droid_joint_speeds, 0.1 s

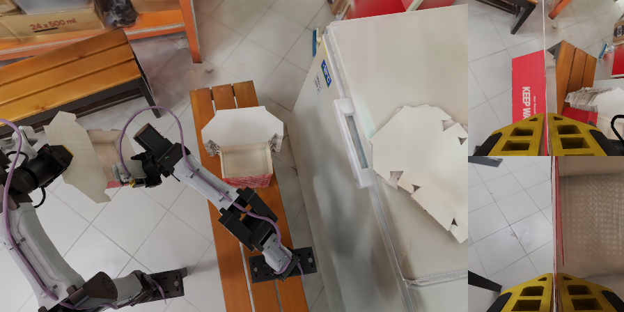R joints 40 119 97 -34 -44 -52, 312 200 358, -14 79 -59, 97 24 8, 2. L joints 27 92 105 -71 29 -9, 364 310 512, 63 -22 -75, 29 -83 49, 2. Camera 75 -68 1222, 29 -5 -96, -16 -99 0

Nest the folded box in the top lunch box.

[-0.02, -0.02, 0.00, 0.03, 0.00, -0.01, 0.99, -0.08, -0.06, -0.16, 0.22, -0.12, -0.13, 0.99]
